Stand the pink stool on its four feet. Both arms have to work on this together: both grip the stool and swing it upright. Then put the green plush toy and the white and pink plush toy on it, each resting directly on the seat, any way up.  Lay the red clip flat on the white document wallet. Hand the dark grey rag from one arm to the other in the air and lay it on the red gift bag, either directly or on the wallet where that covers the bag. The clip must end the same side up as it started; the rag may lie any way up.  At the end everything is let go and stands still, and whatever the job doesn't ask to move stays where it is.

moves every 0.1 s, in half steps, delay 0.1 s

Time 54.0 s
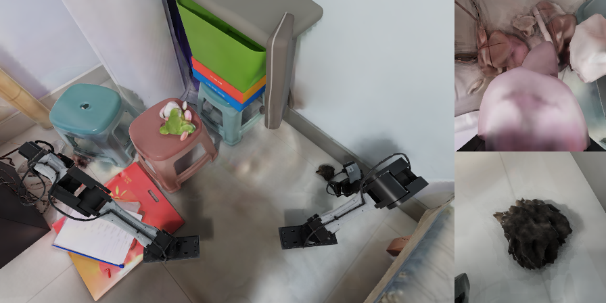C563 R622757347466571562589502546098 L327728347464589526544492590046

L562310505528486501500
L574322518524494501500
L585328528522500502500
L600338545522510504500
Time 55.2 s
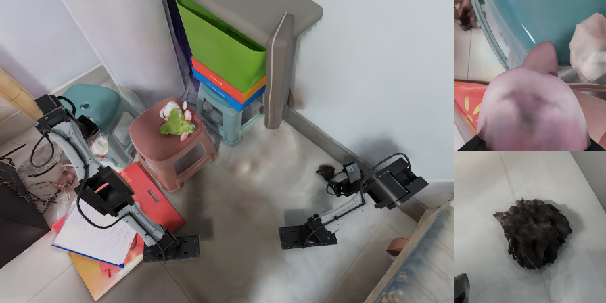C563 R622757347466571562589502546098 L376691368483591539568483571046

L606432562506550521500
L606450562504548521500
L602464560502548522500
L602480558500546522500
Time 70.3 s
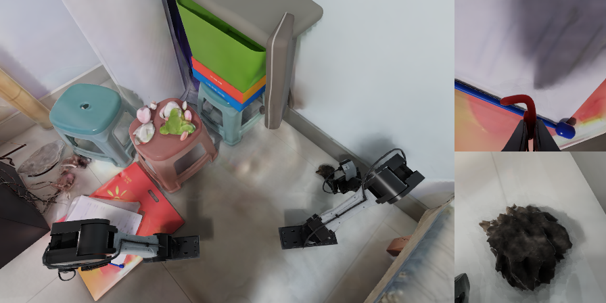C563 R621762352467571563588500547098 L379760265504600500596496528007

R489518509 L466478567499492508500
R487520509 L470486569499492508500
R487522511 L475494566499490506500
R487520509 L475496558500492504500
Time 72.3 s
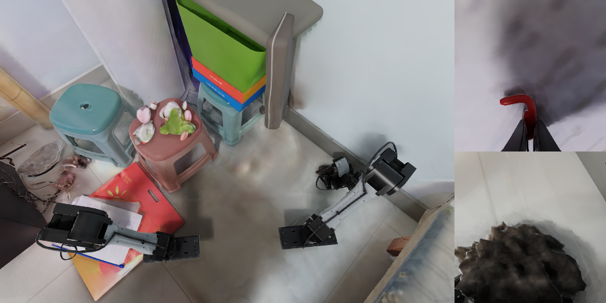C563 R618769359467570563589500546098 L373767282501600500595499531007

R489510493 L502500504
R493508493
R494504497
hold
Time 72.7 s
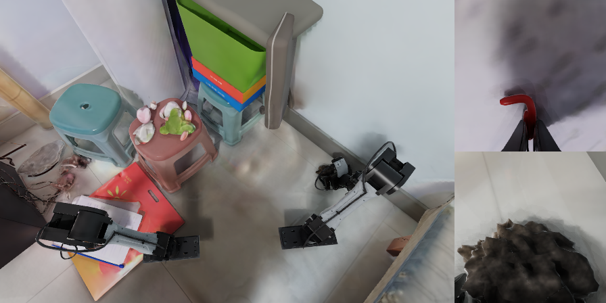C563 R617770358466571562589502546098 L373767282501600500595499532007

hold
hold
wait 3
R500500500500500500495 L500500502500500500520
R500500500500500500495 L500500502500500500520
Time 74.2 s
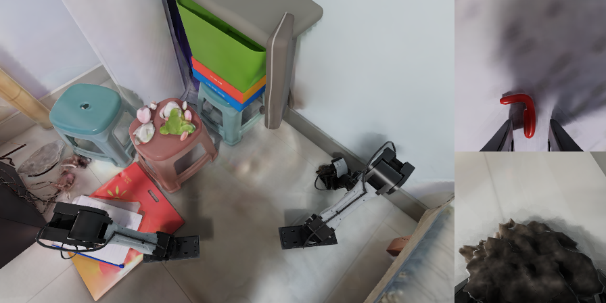C563 R617770358466571562589502546078 L374767282501600500595499532026

R500500500500500500494
R502500500500500500494
R500500500500500500494
R502500500500500500494
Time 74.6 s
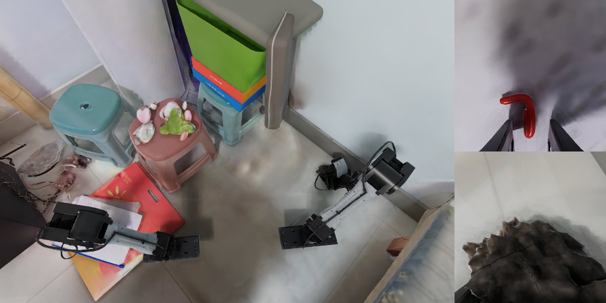C563 R617770358466571562589502546070 L374767282501600500595499532026

R502498500500500500494
R502498500500500500494
R502498500500500500495
R502498500500500500495
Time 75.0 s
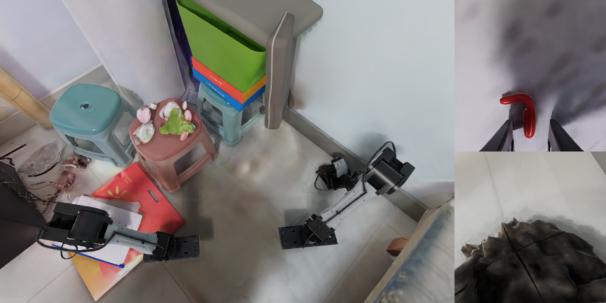C563 R617770358466571562589502546068 L373767282501600500595499532026

R502498500500500500507
hold
hold
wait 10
R507476493 L500482500500500500540
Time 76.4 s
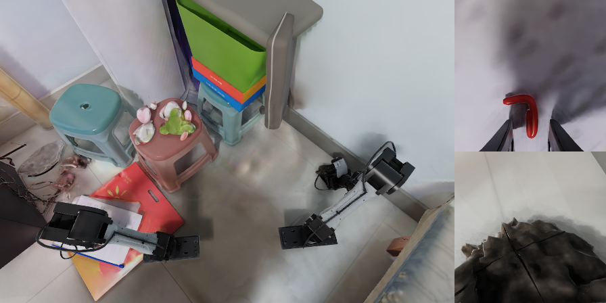C563 R617770358466571562589502546068 L373767282500600500595500532026

R512454483 L500464500500500500540
R506434483504498498500 L498440500500500502538
R506422487511498495500 L488420503501500506521
R461424492517496506500 L495418509503498506510
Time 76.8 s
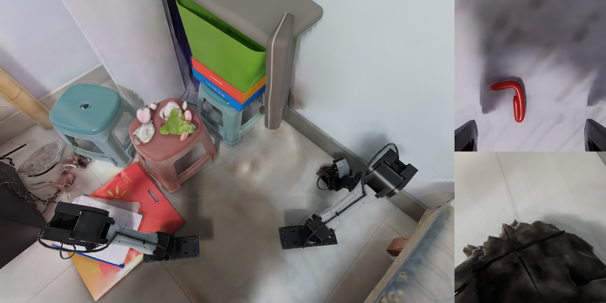C563 R617764355464572560589507545068 L375761282505600499595496532086

R414432492520494520500 L510428517504498504500
R374442492519490532500 L547440531505494494500
R357444500520488538507 L572448544507492489500
R353444502520486538500 L593454551510488485500
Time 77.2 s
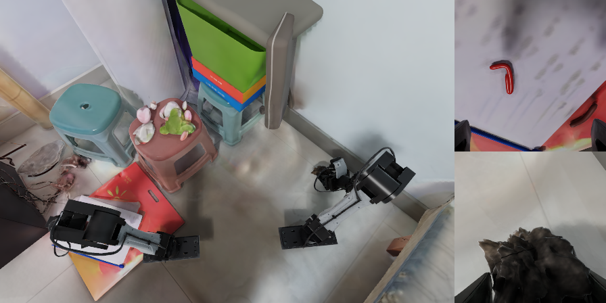C563 R602756353455563563586512550064 L380750286507600501594493533086

R353446498517484542507 L607462550510486481500
R352448490513480542500 L615468551510484479500
R353450486511476542507 L613468551510484479500
R354448478510470539500 L615468549511484477500
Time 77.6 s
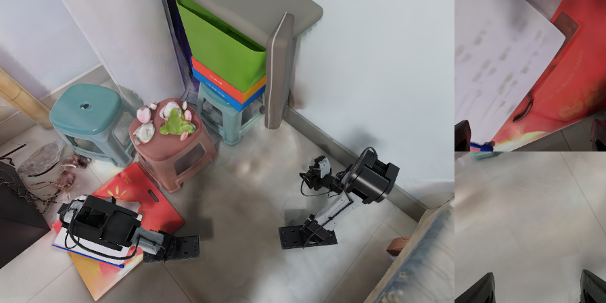C563 R579750353438549561576519562061 L397744294518598506591481536086

R354450472508466537507 L615466549513482477500
R361450466508462533500 L617466547513484477500
R365452461505458531507 L618464545515484477500
R372454456503458527500 L618464543515486473500
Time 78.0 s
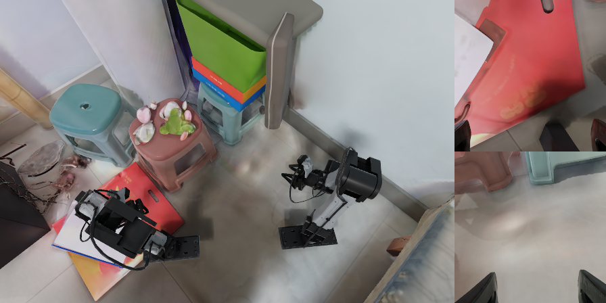C563 R557743350420536548558522579057 L414737303527595513587470538086

R378456454506456523507 L618462543515486472500
R385460449502456520500 L620462542518488468500
R389462447500456518507 L623460538518490466500
R392464444502456514500 L623458532516492462500
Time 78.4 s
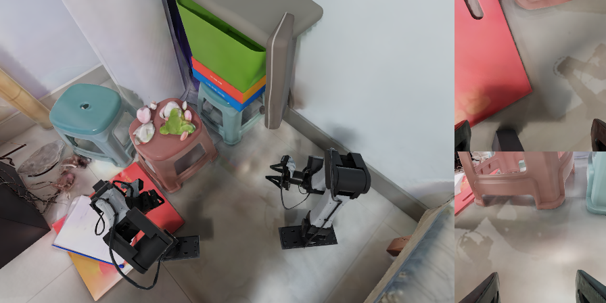C563 R537737346408527528533516593054 L432730310538590523582456536086

R394466440503456512507 L624456528517494458500
R395468434501458512500 L622454522515498453500
R395468434501458510507 L623452518513502451500
R393472430497460510500 L617452511511506451500
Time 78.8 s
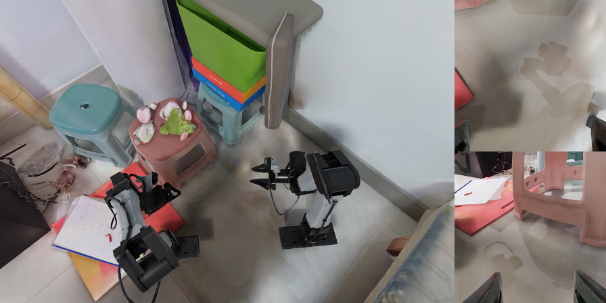C563 R518730338402519505506507600050 L450723316554579530574438528086

R393472434499462510507 L612452506510508451500
R399472447501468510500 L598454503507508455500
R406474455499476508507 L588458502507510458500
R421476465497484508500 L573464496504510464500
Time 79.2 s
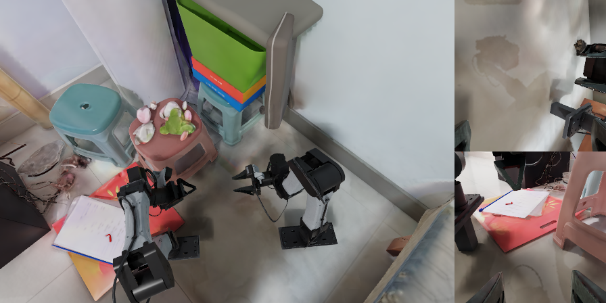C563 R501724326402512482481499598047 L465715318571564530562423517086

R431478472497490508507 L561470493504512468500
R446486482495494506500 L547478491503510476500
R455490489496498504507 L537484492502508480500
R470494497 L527492491500506486500
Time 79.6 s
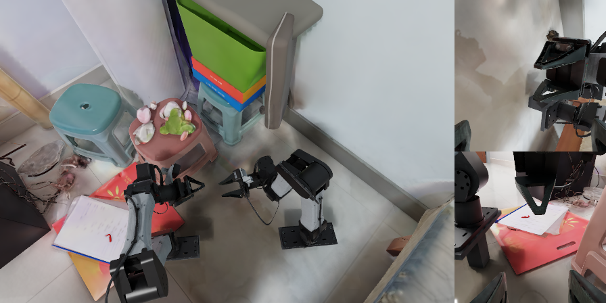C563 R491720321404507473473497596044 L473710319580554527553416511086

R478496500498502502507 L519498490499504488500
R488500503 L513502489499504492500
R492500503498504500507 L509504489499502494500
R494502503 L509506489
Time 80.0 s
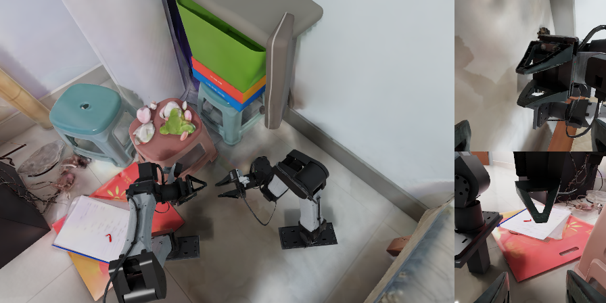C563 R489720320404506472472497596040 L475709319582551527550414511086

R494500503498504500507 L507506491
R496500504 L507508491
R496500504498502500507 L505506492
R496500504 L503502494
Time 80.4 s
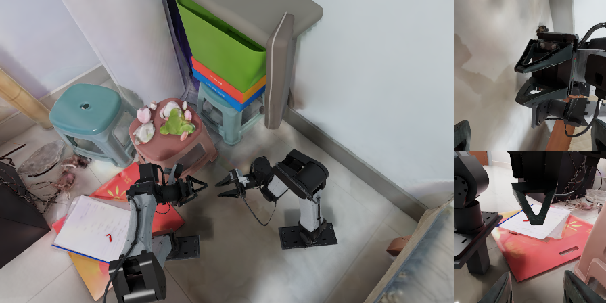C563 R489720321404506473473497596037 L475710318583550526549414512086

R496502502500502500507
hold
R500500500500500500507
hold
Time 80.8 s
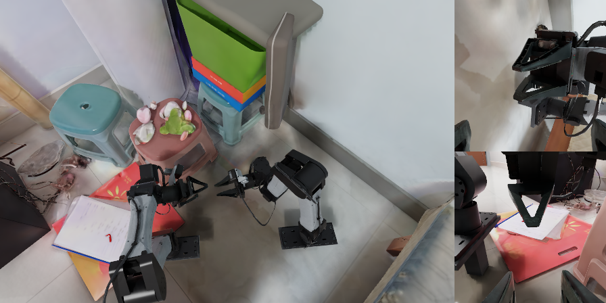C563 R488720321404506474474498596033 L476710317583550526548413511086

R502500500500500500507
hold
R502500500500500500507
hold
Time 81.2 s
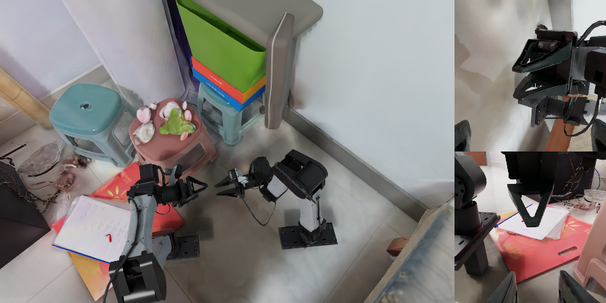C563 R488720321404506474474498596030 L476710317583550526549413511086

R502500500500500500507
hold
R500500500500500500507
hold
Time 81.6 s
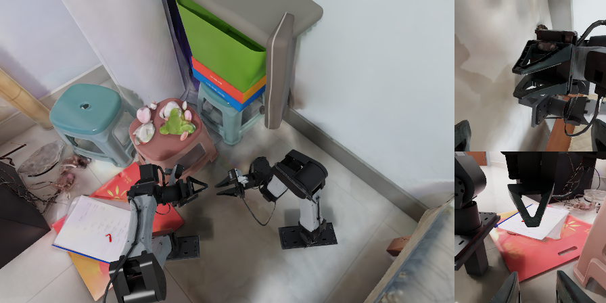C563 R488720321404506474474498596026 L476710317583550526549413511086

R500500500500500500507
hold
R500500500500500500507
hold
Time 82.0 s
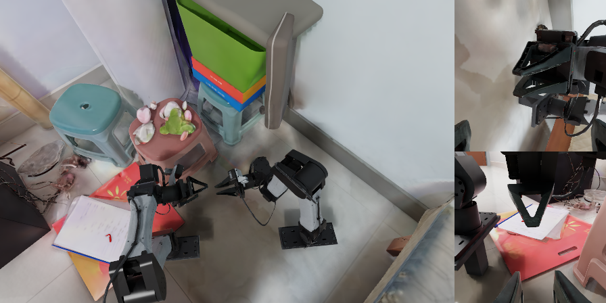C563 R488720321404506474474498596023 L476710317583550526549413511086

R500500500500500500507
hold
R500500500500500500507
hold
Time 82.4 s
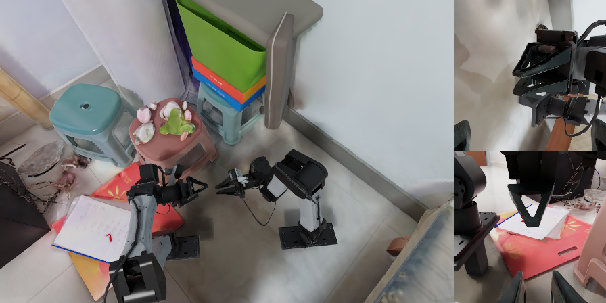C563 R488720321404506474474498596020 L476710317583550526549413511086

R500500500500500500507
hold
R500500500500500500507
hold
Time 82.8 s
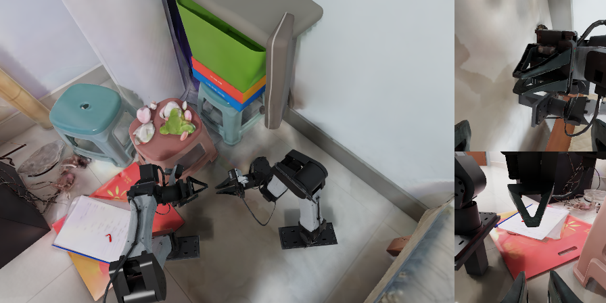C563 R488720321404506474474498596016 L476710317583550526549413511086

R500500500500500500507
hold
R500500500500500500507
hold
